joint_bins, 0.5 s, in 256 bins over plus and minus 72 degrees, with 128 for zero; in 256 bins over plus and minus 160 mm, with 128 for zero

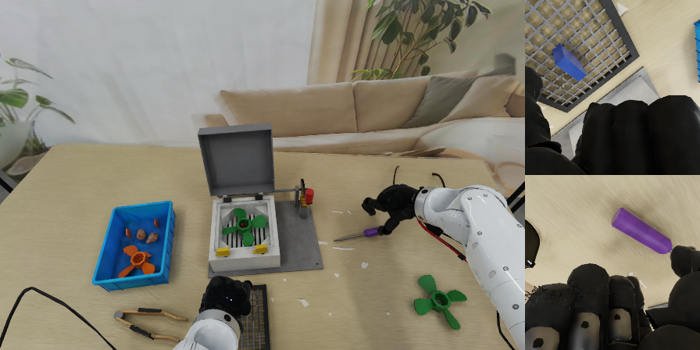R joints -72 -53 78 -73 -73 -40 22, 514 -296 65, -11 31 -95, -98 -16 6, 39, tips -23 -105 223, -16 -165 199, -1 -115 125, 6 -114 112, 16 -123 109. L joints 89 -57 -27 -120 107 39 -58, 288 81 69, 1 -8 -100, 100 7 0, 54, tips -24 109 210, -6 176 200, 0 121 121, 2 119 99, 18 123 95. Camera 87 -23 721, 68 5 -74, 1 -100 -5

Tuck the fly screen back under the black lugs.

133 117 129 99 147 140 166 115 128 128 128 128 128 128 128 128 128 128 128 128 128 128 128 132 125 127 143 121 130 146 49 140 139 127 135 116 123 128 128 128 128 128 128 128 128 128
